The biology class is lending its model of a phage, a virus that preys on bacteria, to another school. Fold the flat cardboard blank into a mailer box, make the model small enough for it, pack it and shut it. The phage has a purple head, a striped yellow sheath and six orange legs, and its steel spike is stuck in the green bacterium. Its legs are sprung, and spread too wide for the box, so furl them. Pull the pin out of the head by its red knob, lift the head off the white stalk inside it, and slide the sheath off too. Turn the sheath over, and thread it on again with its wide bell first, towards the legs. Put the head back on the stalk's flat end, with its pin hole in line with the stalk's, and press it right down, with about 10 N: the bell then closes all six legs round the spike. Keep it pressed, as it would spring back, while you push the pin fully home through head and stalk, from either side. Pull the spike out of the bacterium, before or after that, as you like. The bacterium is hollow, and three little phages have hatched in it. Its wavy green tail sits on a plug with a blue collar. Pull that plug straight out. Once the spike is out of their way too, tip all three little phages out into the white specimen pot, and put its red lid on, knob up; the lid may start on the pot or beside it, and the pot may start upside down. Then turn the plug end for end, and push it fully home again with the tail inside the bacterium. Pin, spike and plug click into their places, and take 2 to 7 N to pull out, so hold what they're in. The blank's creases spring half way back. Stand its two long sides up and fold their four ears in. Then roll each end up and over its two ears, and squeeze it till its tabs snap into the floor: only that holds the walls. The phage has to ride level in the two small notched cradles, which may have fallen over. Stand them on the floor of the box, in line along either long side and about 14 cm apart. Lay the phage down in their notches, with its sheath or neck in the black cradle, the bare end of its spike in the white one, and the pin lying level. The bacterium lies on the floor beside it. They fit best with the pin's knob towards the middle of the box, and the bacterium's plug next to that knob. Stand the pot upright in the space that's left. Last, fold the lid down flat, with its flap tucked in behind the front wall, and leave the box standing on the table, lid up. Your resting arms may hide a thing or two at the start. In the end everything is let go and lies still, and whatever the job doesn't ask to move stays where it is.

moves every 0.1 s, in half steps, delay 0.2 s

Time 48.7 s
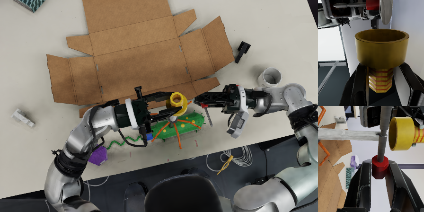C574 R514682304400501497499400501014e579672272 L507668298596498527473500596026e440688253

L501510502497500505490
L503518505492500508490
L504530507488500514490
L504534507488500514490e488474499
L501536504491500510490e485478492
L500536500495500503490
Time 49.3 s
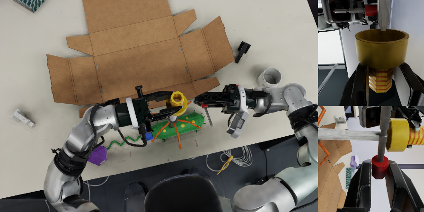C574 R514682304400501497499400501014e579672272 L507670299596503527473501596026e440687253

L505536497
L502536499
L502544499e493498488
L501554496e491498487
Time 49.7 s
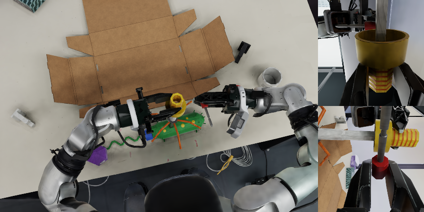C574 R514682304400501497499400501014e579672272 L507675299596506528472504596026e438685252

L500562498
L503554497
L500550498
L501534496
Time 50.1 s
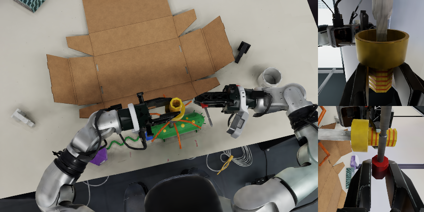C574 R514682304400501497499400501014e579672272 L507683299596506528472504596026e437686250

L500528498
L500524498
L500526498
L500522498
